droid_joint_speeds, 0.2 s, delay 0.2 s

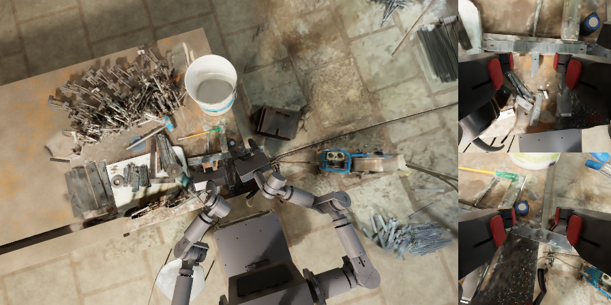R joints -14 92 24 -55 36 76 42, 709 -118 59, 61 4 -79, 16 -98 7, 106. L joints -153 -112 148 -44 -26 84 -51, 656 102 33, 36 -4 -93, -12 -99 0, 106. Camera 576 4 1420, 9 -3 -100, -30 -96 0

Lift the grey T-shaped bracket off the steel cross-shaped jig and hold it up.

[-0.05, -0.07, 0.06, 0.06, 0.08, -0.25, -0.21, 0.00, 0.08, 0.07, 0.02, -0.12, 0.03, 0.00, -0.01, 0.00]
